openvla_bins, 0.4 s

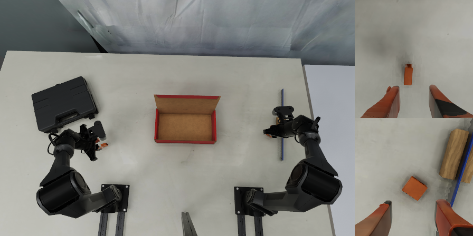R 448 64 926, 1 18 98, 100 -7 0, 46. L -352 120 905, 18 29 94, 43 84 -34, 32. Camera 971, 0 -31 -95

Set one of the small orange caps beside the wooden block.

124 127 136 103 125 80 118 128 128 128 128 128 128 83
